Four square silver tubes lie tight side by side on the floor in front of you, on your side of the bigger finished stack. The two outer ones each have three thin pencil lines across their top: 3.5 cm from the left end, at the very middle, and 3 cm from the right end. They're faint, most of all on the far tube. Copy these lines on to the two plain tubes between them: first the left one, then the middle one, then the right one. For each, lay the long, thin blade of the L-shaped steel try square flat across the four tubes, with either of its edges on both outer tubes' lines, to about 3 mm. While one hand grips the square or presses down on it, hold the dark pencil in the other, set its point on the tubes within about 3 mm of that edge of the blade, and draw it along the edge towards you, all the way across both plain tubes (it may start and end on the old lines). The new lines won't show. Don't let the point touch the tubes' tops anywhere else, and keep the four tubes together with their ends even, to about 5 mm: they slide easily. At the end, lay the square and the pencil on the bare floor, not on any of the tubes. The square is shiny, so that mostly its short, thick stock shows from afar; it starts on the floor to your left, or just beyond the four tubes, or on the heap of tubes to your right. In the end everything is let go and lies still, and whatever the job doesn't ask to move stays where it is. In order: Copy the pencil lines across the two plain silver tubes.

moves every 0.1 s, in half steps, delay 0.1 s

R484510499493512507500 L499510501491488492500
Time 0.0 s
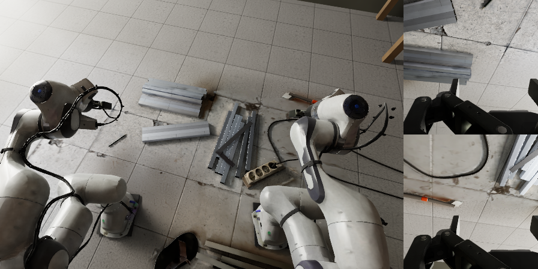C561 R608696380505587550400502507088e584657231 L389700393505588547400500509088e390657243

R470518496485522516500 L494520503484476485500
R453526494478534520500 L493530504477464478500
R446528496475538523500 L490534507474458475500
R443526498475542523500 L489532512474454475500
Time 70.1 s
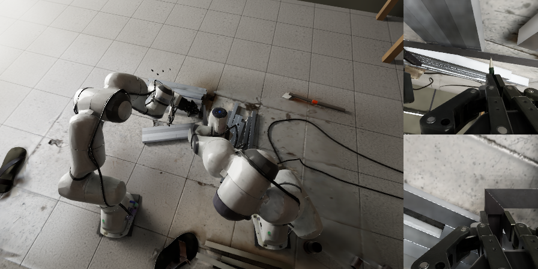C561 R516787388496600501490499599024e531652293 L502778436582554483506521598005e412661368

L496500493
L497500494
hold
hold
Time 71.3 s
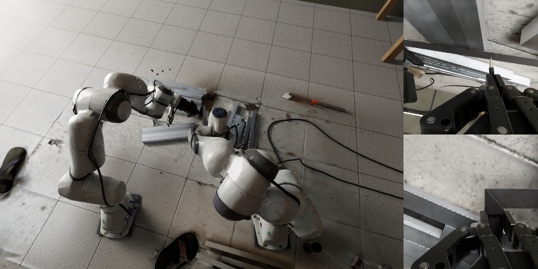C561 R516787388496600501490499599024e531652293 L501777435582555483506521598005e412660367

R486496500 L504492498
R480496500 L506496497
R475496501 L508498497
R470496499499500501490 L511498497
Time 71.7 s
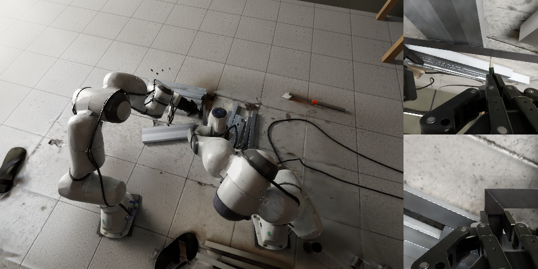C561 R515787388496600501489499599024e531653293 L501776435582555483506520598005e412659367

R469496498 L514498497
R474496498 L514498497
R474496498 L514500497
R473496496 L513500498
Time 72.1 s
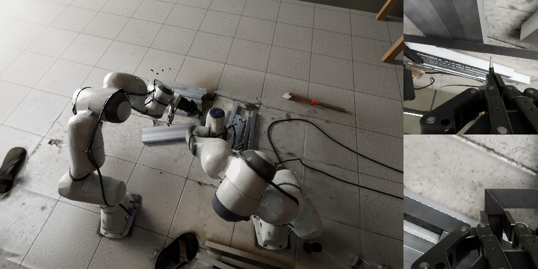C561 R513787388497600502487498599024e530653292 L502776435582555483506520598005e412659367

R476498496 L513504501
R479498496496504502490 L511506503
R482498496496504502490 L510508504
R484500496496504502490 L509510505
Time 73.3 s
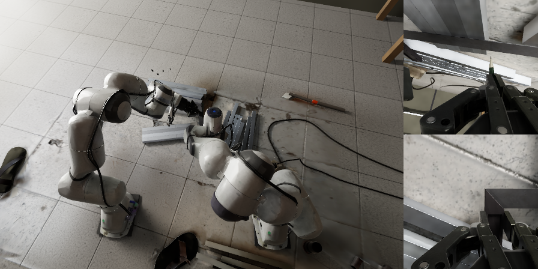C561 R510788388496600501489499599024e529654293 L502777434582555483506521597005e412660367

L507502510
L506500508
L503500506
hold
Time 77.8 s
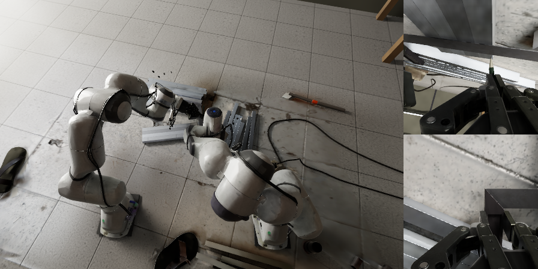C561 R509788388496600500489500599024e529654293 L503779432582554483506521598005e412660367

L499504499
L499504499
L500502500
L500502500
L501502499
L500502497
hold
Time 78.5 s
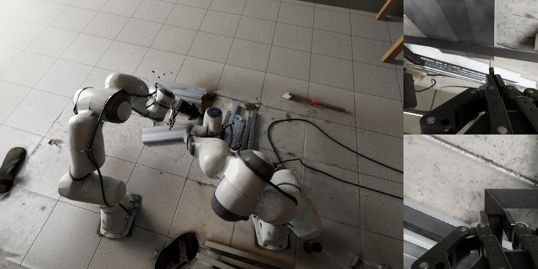C561 R509788388496600500489500599024e529654293 L503780431582554483506521598005e412660367

L500502497
hold
L500502497
hold
hold
L500502497
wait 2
L500500497
hold
L500500497
hold
L500500497
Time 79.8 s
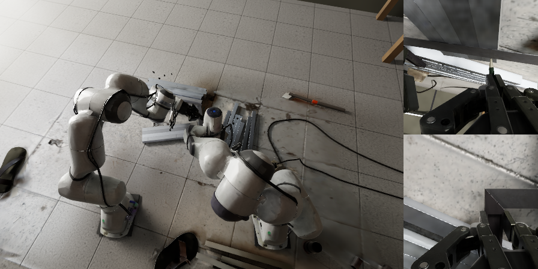C561 R510788388496600500489500599024e529654293 L503780430582554483506521598005e412660367

L498500496
L498500496
L498500496
L498502496
L498502496
L498502493
L500502494
L498502496
L498502496
L498502496
L498502496
L498502496
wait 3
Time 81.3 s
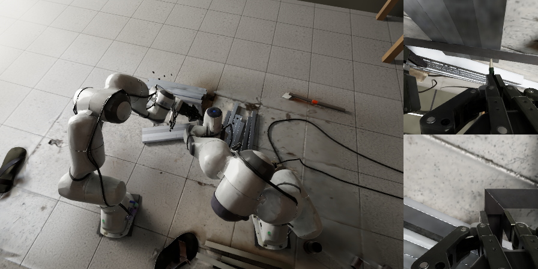C561 R510788388496600500489500599024e529654293 L504780429582554483506521598005e412659367

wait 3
L499502499
hold
L500502497
hold
L500502497
L498502496
R500500500501500499490 L500502494
L500502494
L501502496
R499500501 L501502496
R500500503 L501502496
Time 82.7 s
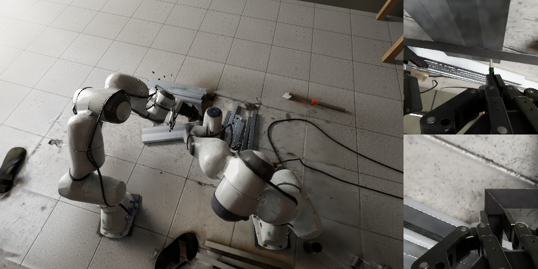C561 R510788388496600500489500599024e529654293 L503780428582554483506521598005e412659366

R500500503 L501502493
R500500503 L501502493
R500500503 L501502490
R500500503 L503502489
R500500503 L503502486
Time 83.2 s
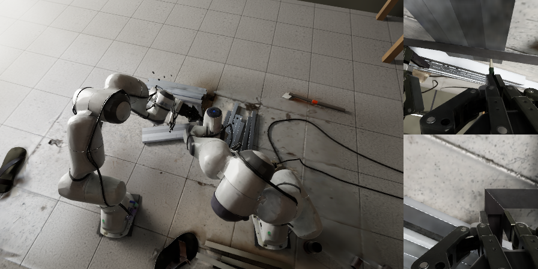C561 R510788388496600500488500599024e529654292 L503780428582554483506521598005e412659366

L504502482
R500500503500502497490 L502502480
L504502479
L504502479
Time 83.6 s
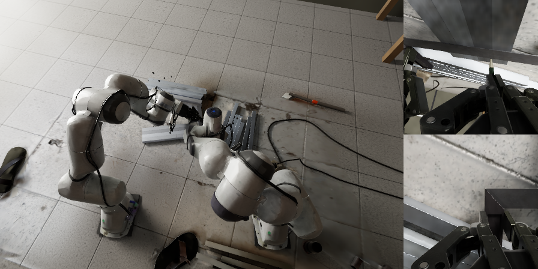C561 R510788388497600500488500599024e529654292 L504780425582554483506521598005e412658365

R500502503 L504502479
L502502477
L501502479
L501502479
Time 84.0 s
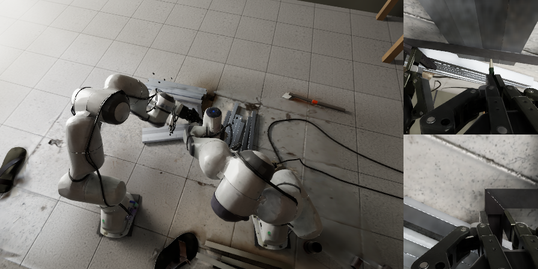C561 R510788388497600500489500599024e529654292 L504780423582554483506521598005e412657364

R500502503 L501502479
L501502479
L502502480
L502502480
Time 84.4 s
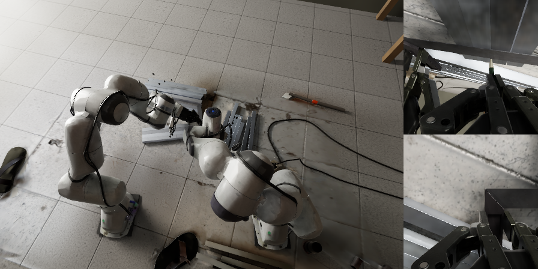C561 R509788388497600500489500599024e529654292 L504780420582554483506521598005e412655363

L502502480
L502502477
R501502501501498499490 L502502477
L502502477
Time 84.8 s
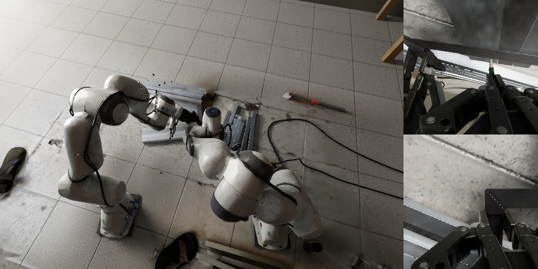C561 R509788388497600500489500599024e529655292 L504780417582554484506521598005e412654362

L504502479
L504502479
L504502479
L503502486
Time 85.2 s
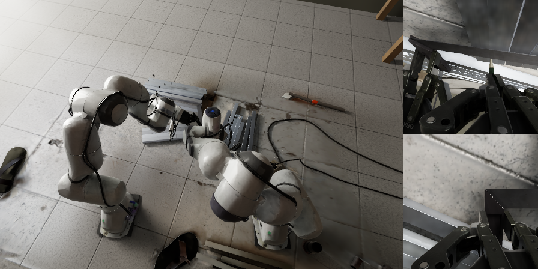C561 R509788388498600500489500599024e529655292 L505780414582554483506521598005e412653361

L503502491
L503502494
L501502496
hold
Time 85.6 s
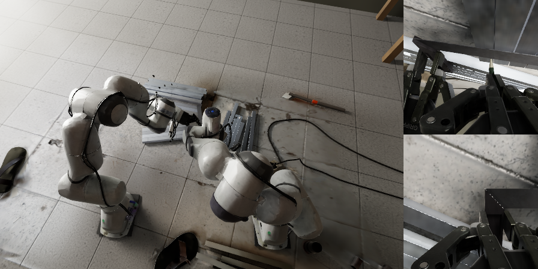C561 R509788388498600500489500599024e528655292 L505780413582554483506521598005e412653361

hold
R503500500 L501496499
L504490498
R503498500 L504484501
L504478504
L499462518
R503496500 L496448533
R503492500 L491434544
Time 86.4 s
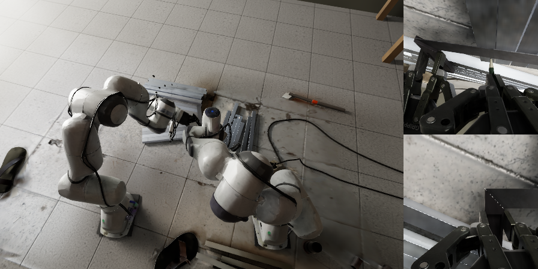C561 R509788388498600500489500599024e528655292 L505780413582555484506520598005e412652360

R503488497 L490426551
R501484496 L471416550497502503494
R500478494 L457412550496504504494
R500480494 L464428538494504503494
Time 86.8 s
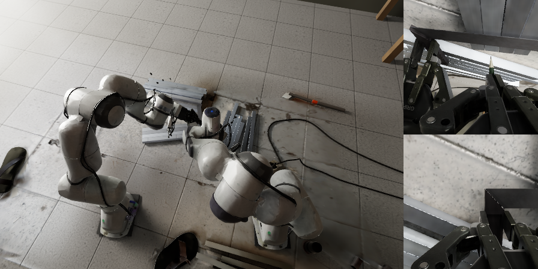C561 R510787388499600500488500599024e528655291 L502773418581557486504519598005e411649357

R498480490 L448438525493502510494
R500480483 L434452509493502519494
R501478479 L416456498492504526494
R500480480 L429458496493504521494
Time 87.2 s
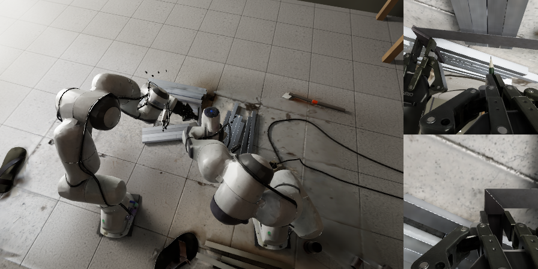C561 R510786388500600501488499599024e529655290 L493767422577562485503520598005e409645352

R495480470499490504490 L425460492492502523494
R493478461497480506490 L418464488491502527494
R493476452496472507490 L406468485491500533494
R492478456496474510490 L425468489492500526494
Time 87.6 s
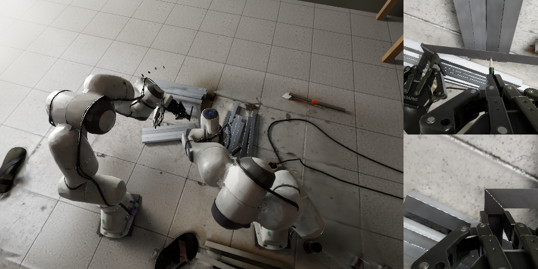C561 R510785385503600502484499599024e529654287 L482765421569571484501521598005e407641346

R491478461495470511490 L423470488494500527494
R489480465493468513490 L418474485494500530494
R488478466495464514490 L406476485492500534494
R488480472493472516490 L429476490494498527494
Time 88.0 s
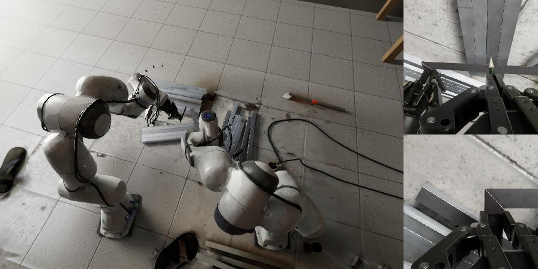C561 R510784381504600502471500596024e531653284 L470764419558580483497522597005e406637340

R487480473493470516490 L428476489494498527494
R487482473493466516490 L422478486494498530494
R484482473495462514490 L406480485494498536494
R482482475495462514490e551454519 L399480484494496538494
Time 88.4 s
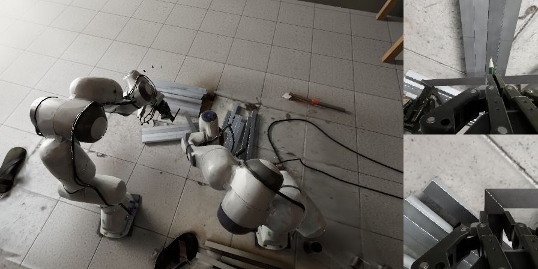C561 R510783379503600500458501591024e533651284 L458764417547587483493523597005e404635336

R481482474495460514490 L396480484495496540494
R481482476495460514490 L396480484495496540494
R483482478495460514490 L395484483497496541494
R481482479495460514490 L395486483497496541494
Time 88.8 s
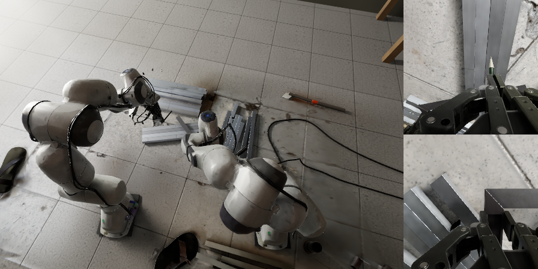C561 R508782378503600500443502582024e535649285 L444764415530594482489522597005e403633331

R481484479493460516490 L394486484497494541494
R478484479493460516490 L394488484497494541494
R477486481493458516490 L391490487498494542494
R476486482493458516490 L389490488500494541494
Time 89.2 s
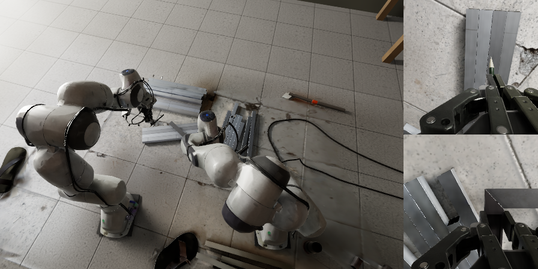C561 R508781377504600499429504570024e536648285 L430766411512598482484520597005e401632328

R474488484493458516490 L389492488500492541494
R474488486493460516490 L387494488501492542494
R473488491493460516490 L385496490501492542494
R473488494493460516490 L387498491502492544494
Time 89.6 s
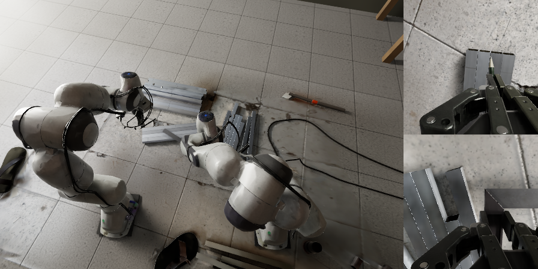C561 R507781375504600497417505556024e538647286 L415768408495598481480517596005e400632326

R470488496492460517490 L387502491502492544494
R466486498492460517490 L387504494504492542494
R466484501493470519490e532474536 L414496501504494534494
R465482502495470517490e530476535 L415504505505494532494
